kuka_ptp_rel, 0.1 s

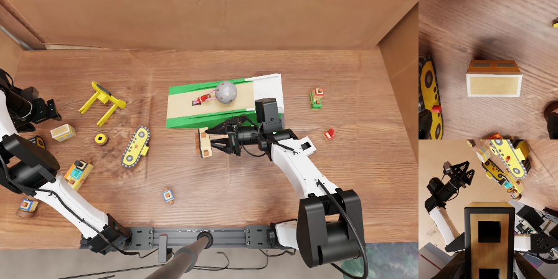R joints 10 89 50 -16 -73 80, 287 -35 189, 2 97 -24, -68 -16 -71, 31. L joints 35 134 129 -84 1 10, 372 518 114, 3 -1 -100, 43 -90 2, 87. Camera 53 -33 850, 33 0 -95, -1 -100 0

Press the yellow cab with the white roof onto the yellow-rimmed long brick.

R: GRIP(0.0)
L: PTP_REL {A1 -0.09, A2 -0.16, A3 -0.48, A4 0.44, A5 -0.16, A6 -0.04}
L: GRIP(87.3)
